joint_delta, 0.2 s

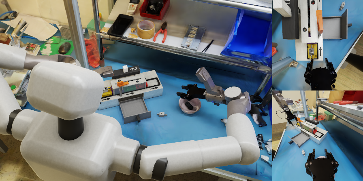R joints 83 62 -109 -65 71 -16 61, 510 -257 121, 27 85 -45, 95 -30 0, 41. L joints -112 51 125 -121 -105 48 14, 371 126 82, 22 -26 -94, -82 -57 -3, 53. Camera -310 -292 1108, 60 19 -78, 31 -95 0

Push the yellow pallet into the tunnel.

R500500500500500500500499 L512454485532472491514501
